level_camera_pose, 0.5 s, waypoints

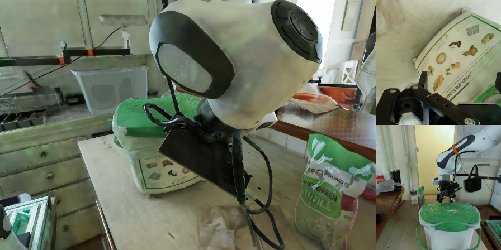R -3 233 439, -31 71 63, -84 -52 18, 88. Camera 386, -1 35 94, 100 3 0
R499558360469571563416448518088

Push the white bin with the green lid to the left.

R494583368476581553406495466088
